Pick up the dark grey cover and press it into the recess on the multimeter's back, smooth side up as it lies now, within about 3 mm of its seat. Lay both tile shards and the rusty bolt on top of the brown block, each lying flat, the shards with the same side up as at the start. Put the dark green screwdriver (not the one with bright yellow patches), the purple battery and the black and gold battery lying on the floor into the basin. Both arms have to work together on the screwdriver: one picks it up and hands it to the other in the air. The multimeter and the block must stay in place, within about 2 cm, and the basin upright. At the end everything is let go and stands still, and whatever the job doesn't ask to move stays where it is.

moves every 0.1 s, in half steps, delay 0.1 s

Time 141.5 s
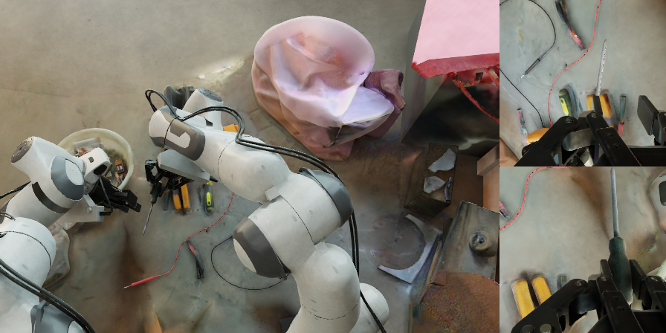C566 R436793356451573452414452516024e523680303 L425785342547588490413547513040e419665249

R480516496499494504490 L510508522507512493500
R484512499 L505506517505510493500
R490506500 L501502515505506495500
R494498501 L498500510503504496500
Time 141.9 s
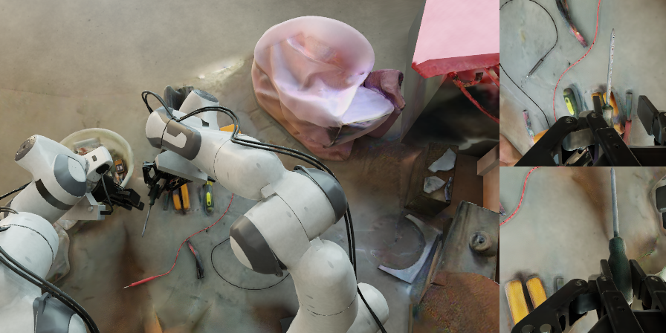C566 R434795355452572450414451513024e521682304 L426786344548587490415549517040e419665251

R498494500 L498496508
R500492500 L498496508
R500494498 L498496508
R500494498 L499496506
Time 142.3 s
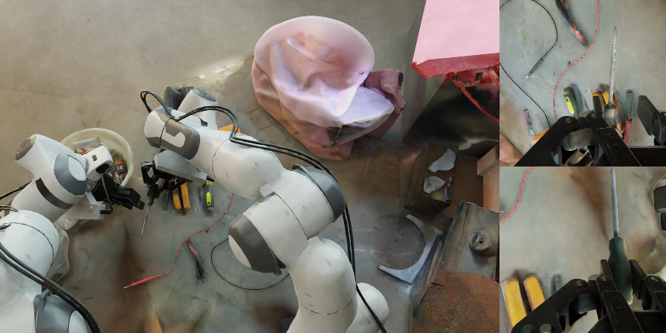C566 R433795356452572450414451513024e521682305 L426786345548587490415549517040e418665252

R502496498
R502496498
R503496496
R505496497
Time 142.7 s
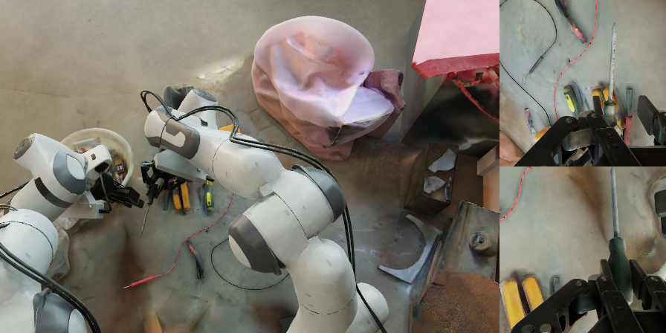C566 R433795356451572450414450513024e521682305 L426786346549587490415550518040e418666252

R505498497 L501498496
R505498497 L501498496
R505500497 L501498496
R505500497
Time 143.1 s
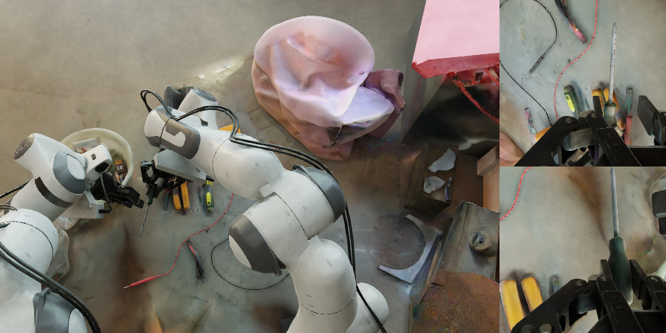C566 R433794356451572451414450513024e521682305 L426786345549587490415550518040e418666252

R505500497
hold
hold
hold
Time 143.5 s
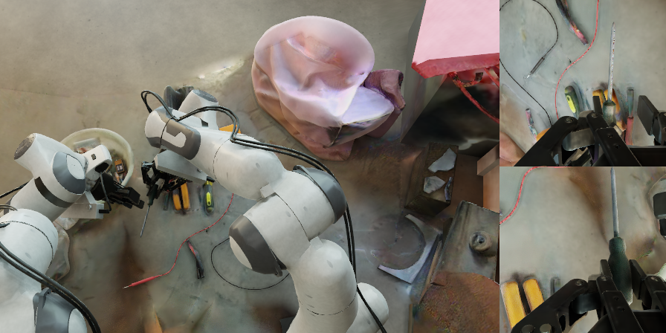C566 R434794355451572450414451514024e521682304 L426786345549587490415550518040e418666253

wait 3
L511516498
L519528496
L523534496
L525540495
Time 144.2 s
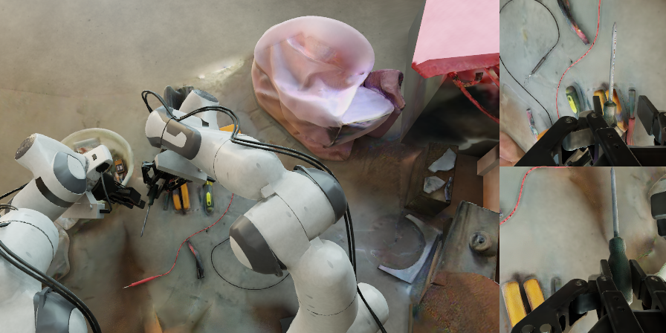C566 R434794355451572451414451514024e521682304 L428787345550586489416551518040e418666253

L523542496
L518540500505500505500
L515536499505500505500
L513534498505498505500
